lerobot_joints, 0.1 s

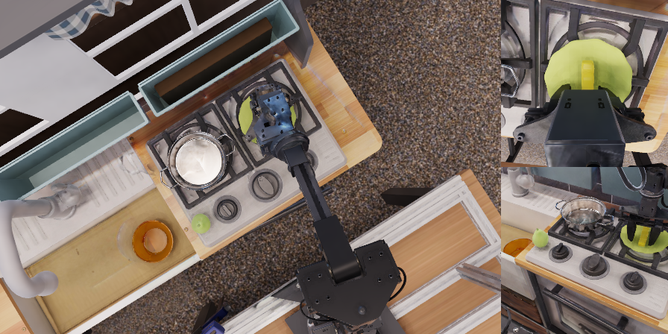R joints -12 20 12 1 59 -23, 332 -69 40, -4 0 -100, 17 -99 -1, 32. Camera 255 13 874, 4 -2 -100, -51 -86 0
{"j1.pos": -12.4, "j2.pos": 20.2, "j3.pos": 12.1, "j4.pos": 0.9, "j5.pos": 58.9, "j6.pos": -23.0, "grip.pos": 57}

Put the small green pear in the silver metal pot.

{"j1.pos": -9.2, "j2.pos": 13.1, "j3.pos": 12.9, "j4.pos": 0.6, "j5.pos": 63.4, "j6.pos": -18.3, "grip.pos": 75}
